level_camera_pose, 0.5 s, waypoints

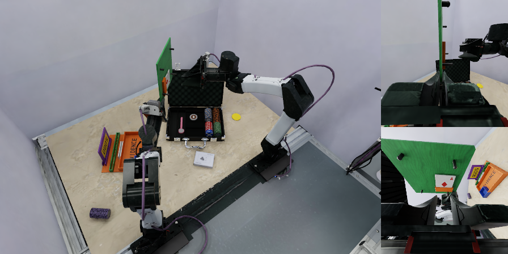R -18 636 755, -100 0 3, 0 100 0, 37. L -112 676 672, 17 -39 91, 98 0 -18, 5. Camera 980, 1 78 62, 100 -1 0
R495659439400500503500600500037 L472669418517461591598500482005

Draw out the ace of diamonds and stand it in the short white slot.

R488661443400499500499600493082 L472669418516461591598500482000
